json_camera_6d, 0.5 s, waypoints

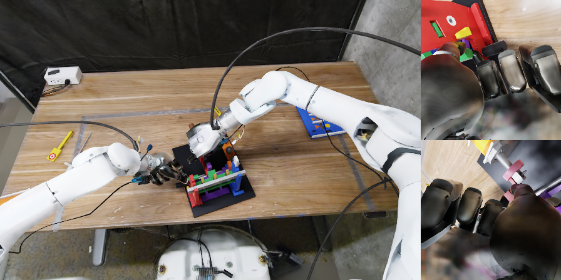R -29 55 883, -8 34 94, 96 -23 17, 10, tips -14 -156 235, -14 -173 236, 3 -143 142, 23 -147 143, 40 -148 124. L -74 134 869, 67 68 29, -25 -15 95, 13, tips -40 155 228, -40 176 229, -19 151 138, 1 153 133, 18 163 120. Camera 875, 0 -55 -83
{"right": {"position": [-0.029, 0.055, 0.883], "rotation": [-0.268, -0.912, 0.311, 0.960, -0.225, 0.167], "gripper": 0.010, "thumb": [-0.014, -0.156, 0.235], "index": [-0.014, -0.173, 0.236], "middle": [0.003, -0.143, 0.142], "ring": [0.023, -0.147, 0.143], "little": [0.040, -0.148, 0.124]}, "left": {"position": [-0.074, 0.134, 0.869], "rotation": [-0.695, 0.716, -0.071, -0.254, -0.153, 0.955], "gripper": 0.013, "thumb": [-0.040, 0.155, 0.228], "index": [-0.040, 0.176, 0.229], "middle": [-0.019, 0.151, 0.138], "ring": [0.001, 0.153, 0.133], "little": [0.018, 0.163, 0.120]}}

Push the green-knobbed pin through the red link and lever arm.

{"right": {"position": [-0.029, 0.055, 0.883], "rotation": [-0.266, -0.912, 0.312, 0.960, -0.223, 0.167], "gripper": 0.000, "thumb": [-0.014, -0.155, 0.235], "index": [-0.014, -0.173, 0.236], "middle": [0.003, -0.143, 0.142], "ring": [0.023, -0.147, 0.143], "little": [0.040, -0.148, 0.124]}, "left": {"position": [-0.062, 0.131, 0.872], "rotation": [-0.693, 0.717, -0.072, -0.256, -0.152, 0.955], "gripper": 0.000, "thumb": [-0.040, 0.155, 0.229], "index": [-0.040, 0.176, 0.229], "middle": [-0.019, 0.151, 0.138], "ring": [0.001, 0.153, 0.133], "little": [0.018, 0.163, 0.120]}}
